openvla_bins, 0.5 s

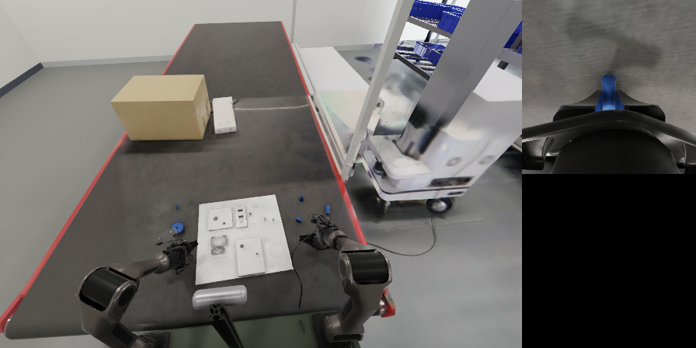R 239 293 967, 4 46 89, -99 -7 8, 13. L -342 323 942, -32 24 92, -81 43 -39, 32. Camera 925, -2 -69 -72

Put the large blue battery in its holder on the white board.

89 119 115 131 95 99 0 128 128 128 128 128 128 0
